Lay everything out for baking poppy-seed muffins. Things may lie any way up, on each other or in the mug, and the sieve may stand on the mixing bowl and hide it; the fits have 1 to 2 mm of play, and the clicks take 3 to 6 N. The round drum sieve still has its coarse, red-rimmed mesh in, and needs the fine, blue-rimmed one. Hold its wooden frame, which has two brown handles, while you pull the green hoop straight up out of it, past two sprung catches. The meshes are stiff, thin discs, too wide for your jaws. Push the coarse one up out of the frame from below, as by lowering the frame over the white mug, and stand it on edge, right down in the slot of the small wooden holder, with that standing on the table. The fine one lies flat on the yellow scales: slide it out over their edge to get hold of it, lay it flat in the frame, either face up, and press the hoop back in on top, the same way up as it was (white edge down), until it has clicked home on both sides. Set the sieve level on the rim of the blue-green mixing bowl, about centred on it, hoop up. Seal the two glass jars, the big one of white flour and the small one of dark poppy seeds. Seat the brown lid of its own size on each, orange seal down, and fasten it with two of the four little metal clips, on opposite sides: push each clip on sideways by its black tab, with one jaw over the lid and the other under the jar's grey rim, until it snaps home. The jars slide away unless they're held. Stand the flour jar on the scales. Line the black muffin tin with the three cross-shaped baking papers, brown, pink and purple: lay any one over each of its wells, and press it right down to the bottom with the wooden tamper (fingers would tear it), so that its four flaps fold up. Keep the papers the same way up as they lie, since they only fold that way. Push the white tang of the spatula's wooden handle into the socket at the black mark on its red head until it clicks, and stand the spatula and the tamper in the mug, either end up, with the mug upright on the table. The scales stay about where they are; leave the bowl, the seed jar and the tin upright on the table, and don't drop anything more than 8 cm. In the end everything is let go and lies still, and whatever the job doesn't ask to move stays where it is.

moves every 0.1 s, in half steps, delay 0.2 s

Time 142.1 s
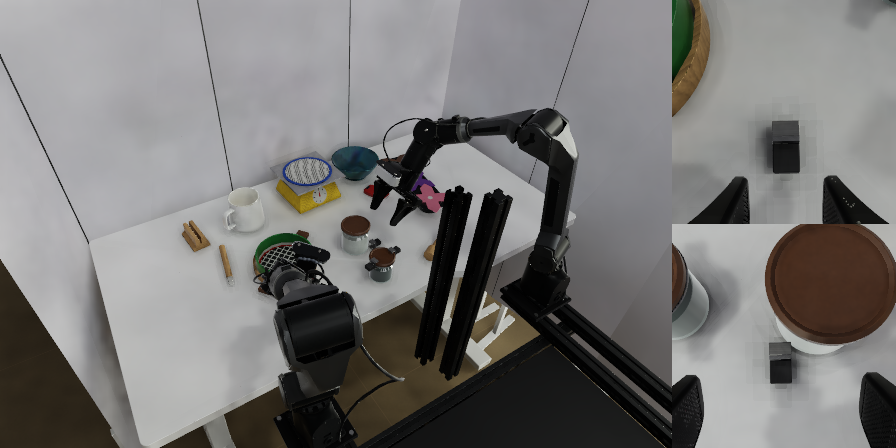C541 R531691471454583468444500583068 L490699414523582553592499462031

R507536504498500499493
R507532504498500499493
R508532505498500499493
R507532504497500501493
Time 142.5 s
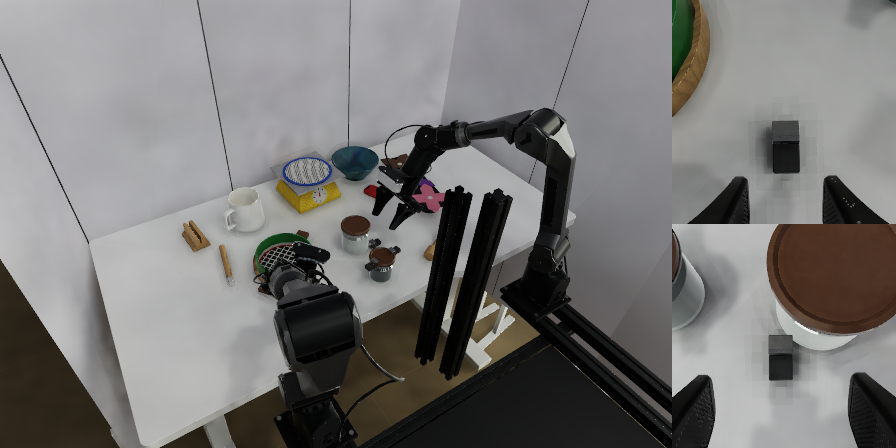C541 R531695472453582468442499582058 L490699414523582553592499462031

R507532504496500500493
R507526504497500498493
R505520503497502498493
R505516503498502499493
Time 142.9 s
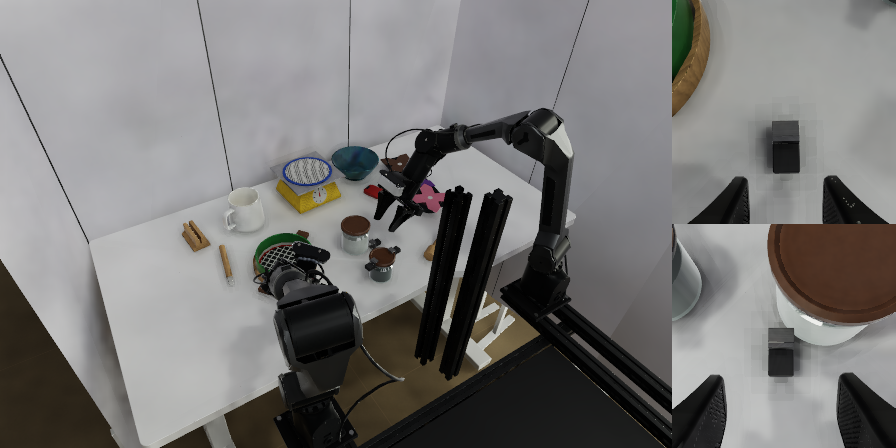C541 R532698472453582467442499581047 L490699414523582553592499462031

R505514503498502499493
R505514503498502499494
R505514503
R503512502
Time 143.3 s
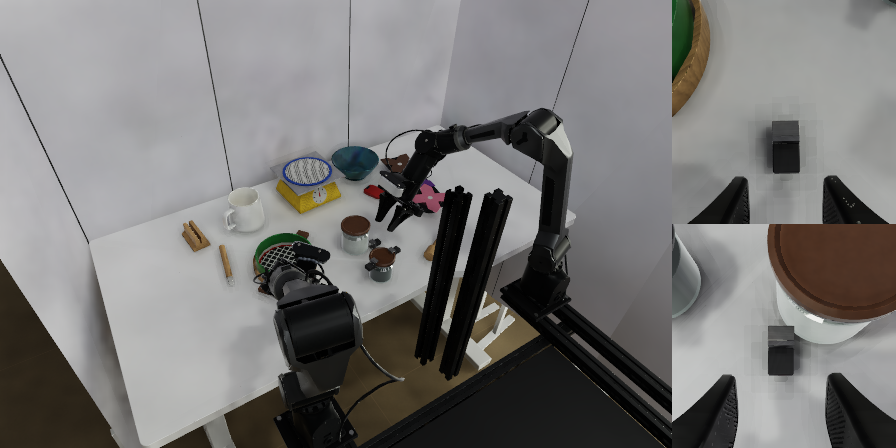C541 R532698472453582467441499581037 L490699414523582553592499462031

R502508501
hold
hold
hold
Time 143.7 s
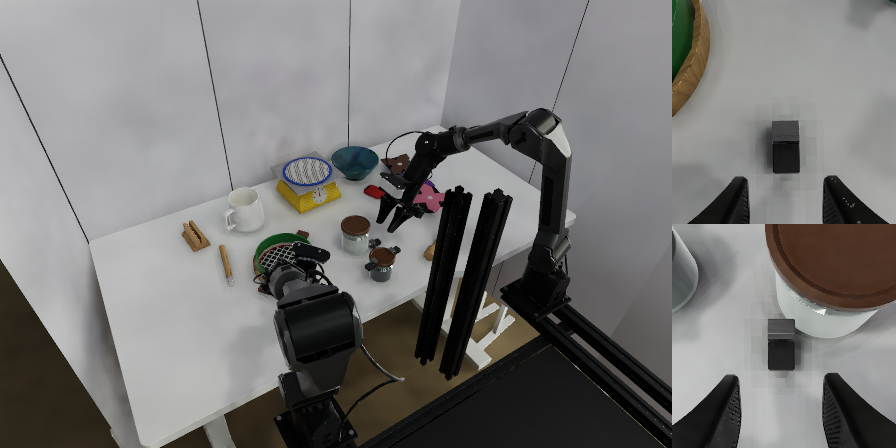C541 R532700472453582467442500581035 L490699414523582553592499462031

hold
R489526491 L507526511
R478552482 L514554523
R473562479 L515564528500500500500
R475550480 L511552524
R480534483 L509536520
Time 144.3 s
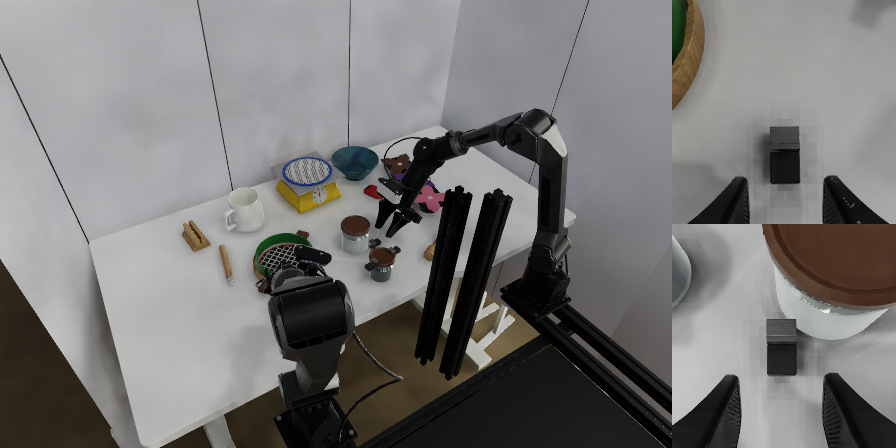C541 R531705471453582467443501582035 L492704416523582553593498463031

R487518490 L506518513
R493508493 L506508506
R496500495 L504502500
R497500493 L506500499
